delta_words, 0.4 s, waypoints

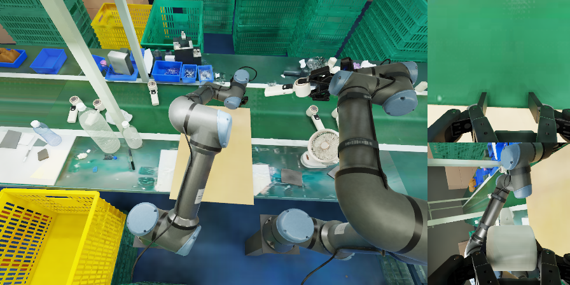R 345 567 593, -87 43 23, 40 90 -16, 55. L 158 1016 896, 0 97 24, 100 0 -2, 58. Camera 1023, 2 85 52, 100 -3 0

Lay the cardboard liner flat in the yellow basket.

R right 0 close 40 L right 2 up 1 near 6 tipaway 0
